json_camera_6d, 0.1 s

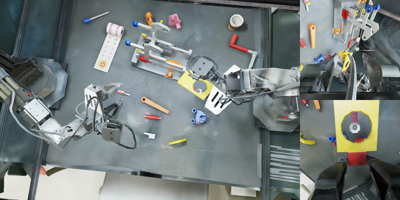R 207 -10 752, -9 13 99, 61 -78 16, 30. L -90 -19 698, 64 -48 60, 2 -78 -63, 49. Camera 919, 1 -19 -98
{"right": {"position": [0.207, -0.010, 0.752], "rotation": [-0.789, -0.615, 0.011, 0.608, -0.777, 0.162], "gripper": 0.030}, "left": {"position": [-0.090, -0.019, 0.698], "rotation": [-0.768, -0.414, 0.488, 0.017, -0.775, -0.632], "gripper": 0.049}}

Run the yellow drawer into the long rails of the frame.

{"right": {"position": [0.240, -0.027, 0.780], "rotation": [-0.822, -0.569, -0.022, 0.559, -0.814, 0.162], "gripper": 0.000}, "left": {"position": [-0.110, -0.022, 0.699], "rotation": [-0.805, -0.358, 0.473, 0.055, -0.839, -0.542], "gripper": 0.049}}
